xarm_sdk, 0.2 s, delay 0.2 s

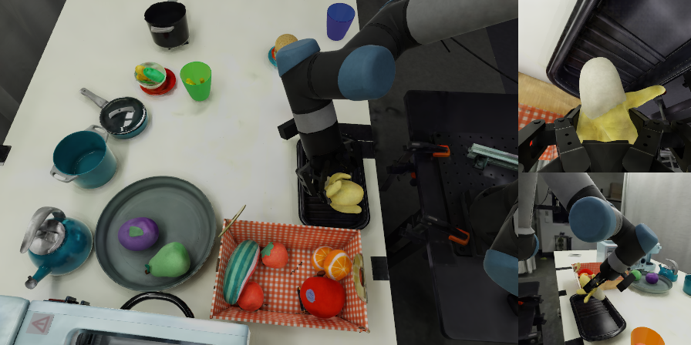R 354 -35 87, -38 50 -78, -80 -60 0, 47. Camera 499 274 750, 2 -46 -89, -100 -7 1
arm.set_servo_cartesian([353.6, -34.9, 87.2, -179.9, 39.0, -53.1])
arm.set_gripper_position(474)

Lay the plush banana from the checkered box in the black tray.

arm.set_servo_cartesian([353.9, -35.9, 73.9, -179.7, 38.9, -52.9])
arm.set_gripper_position(79)
